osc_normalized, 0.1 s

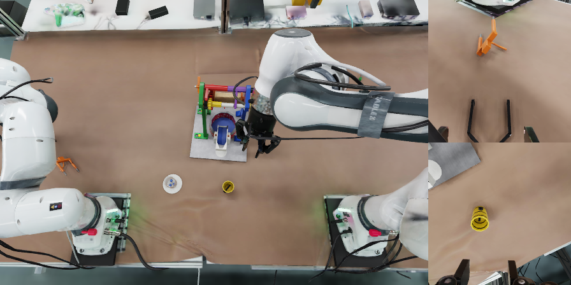R 180 -73 294, -40 13 -91, -52 -84 12, 39. L 365 874 56, -57 -54 -61, -69 73 0, 72. Camera -10 28 930, 33 2 -94, 0 -100 -3

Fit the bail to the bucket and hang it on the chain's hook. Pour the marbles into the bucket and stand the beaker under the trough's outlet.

[0.001, 0.044, -0.073, -0.092, -0.121, 0.086, 0.07, 0.000, 0.000, 0.000, 0.000, 0.000, 0.000, -0.69]
